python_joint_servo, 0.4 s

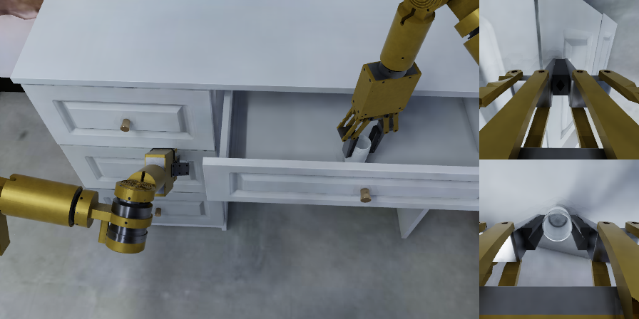R joints 2 74 30 -44 67 112 24, 515 -231 -86, 1 0 -100, 27 -96 0, 37. L joints 22 76 6 -90 -28 86 -11, 577 169 -259, 64 1 -77, -77 -1 -64, 0. Camera 9 -16 649, 54 3 -84, 5 -100 0
right.servo_j([0.030, 1.297, 0.522, -0.764, 1.165, 1.958, 0.413])
right.gripper.move(0.037)
left.servo_j([0.384, 1.334, 0.112, -1.564, -0.497, 1.500, -0.183])
left.gripper.move(0.000)

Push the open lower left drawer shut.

right.servo_j([0.028, 1.297, 0.521, -0.764, 1.165, 1.957, 0.413])
right.gripper.move(0.066)
